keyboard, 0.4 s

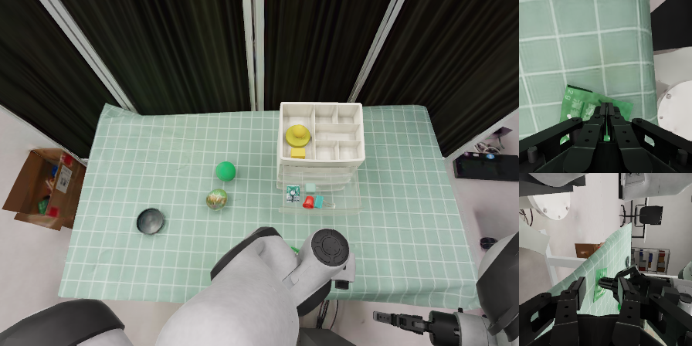R 291 787 -61, -93 31 17, -31 -95 6, 38. L 120 842 47, 0 100 -7, -16 -7 -98, 1. Camera 869, -1 92 38, 100 1 0

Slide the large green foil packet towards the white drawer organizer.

L> d4 s1 x1
